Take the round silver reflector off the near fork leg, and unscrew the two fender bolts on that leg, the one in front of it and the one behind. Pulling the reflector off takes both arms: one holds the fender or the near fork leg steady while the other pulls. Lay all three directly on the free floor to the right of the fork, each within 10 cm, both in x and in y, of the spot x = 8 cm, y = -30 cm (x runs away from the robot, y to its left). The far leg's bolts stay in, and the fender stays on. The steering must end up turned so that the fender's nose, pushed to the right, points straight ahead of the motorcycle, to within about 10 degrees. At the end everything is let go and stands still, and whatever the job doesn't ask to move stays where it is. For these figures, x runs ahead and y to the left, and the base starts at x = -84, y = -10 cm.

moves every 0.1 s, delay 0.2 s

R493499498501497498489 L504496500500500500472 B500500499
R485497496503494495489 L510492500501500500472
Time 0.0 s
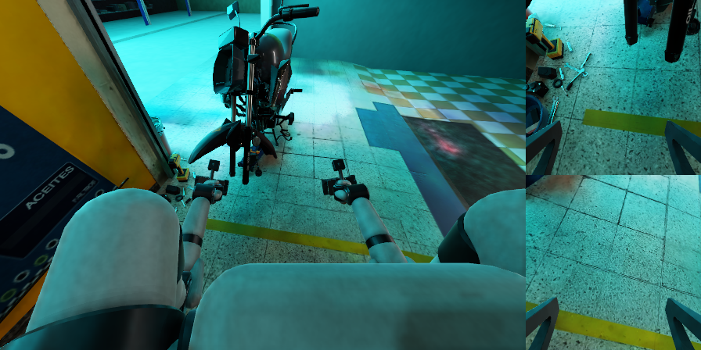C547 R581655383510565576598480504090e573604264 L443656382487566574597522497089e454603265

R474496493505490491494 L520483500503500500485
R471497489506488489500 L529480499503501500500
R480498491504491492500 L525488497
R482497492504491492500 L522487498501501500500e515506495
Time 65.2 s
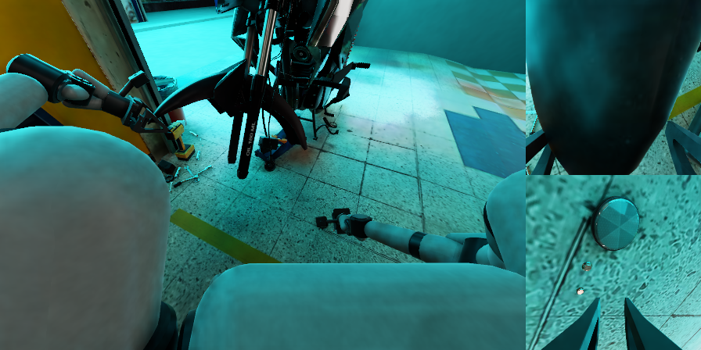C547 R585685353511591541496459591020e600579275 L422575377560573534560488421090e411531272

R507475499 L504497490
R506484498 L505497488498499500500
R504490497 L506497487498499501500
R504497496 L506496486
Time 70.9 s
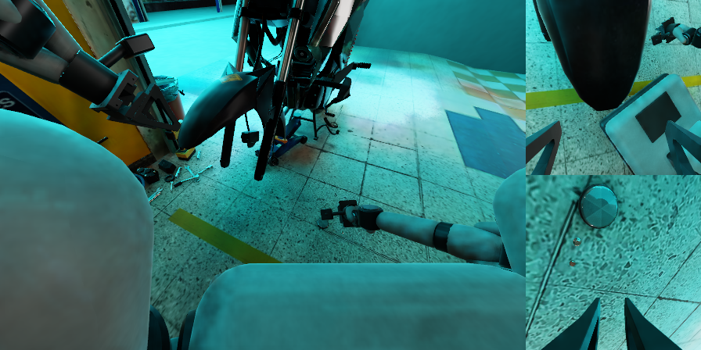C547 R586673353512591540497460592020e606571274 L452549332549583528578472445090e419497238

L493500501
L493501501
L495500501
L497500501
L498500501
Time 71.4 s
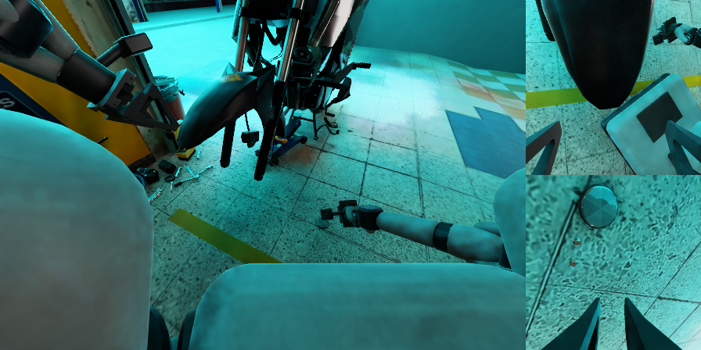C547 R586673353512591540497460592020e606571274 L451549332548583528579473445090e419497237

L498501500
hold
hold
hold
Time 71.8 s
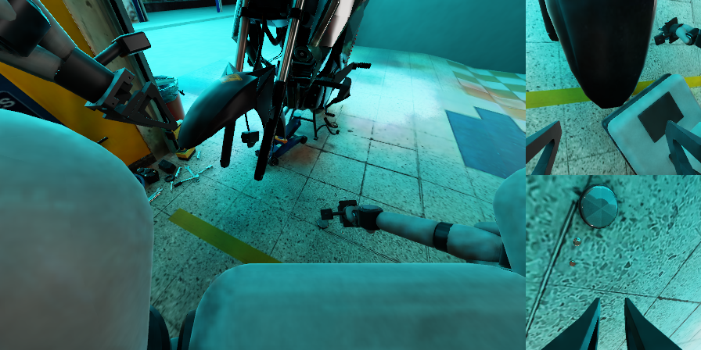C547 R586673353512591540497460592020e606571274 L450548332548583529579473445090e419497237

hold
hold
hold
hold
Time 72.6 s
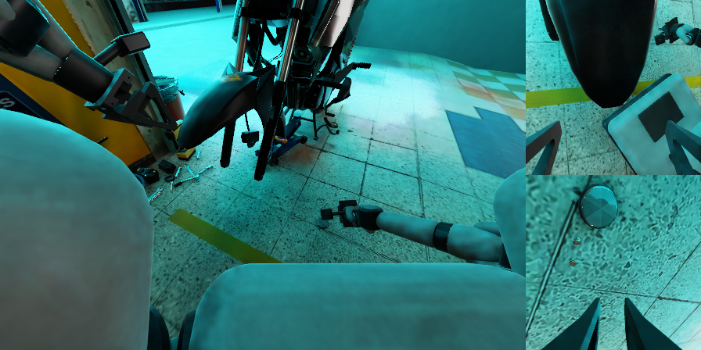C547 R586673353512591540497460592020e606571274 L450548332548583529579473445090e419497237

hold
hold
hold
hold
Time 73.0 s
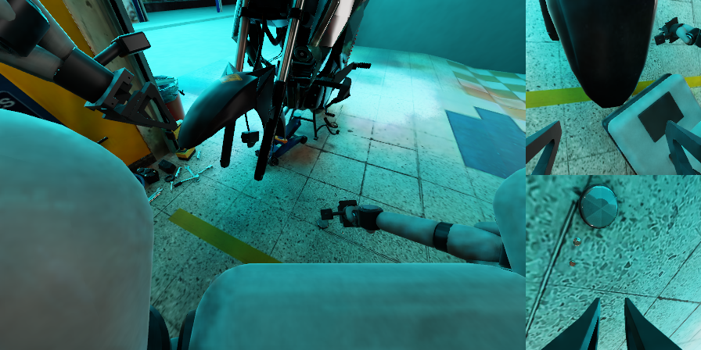C547 R586673353512591540497460592020e606571274 L450548332548583529579473445090e419497237

done
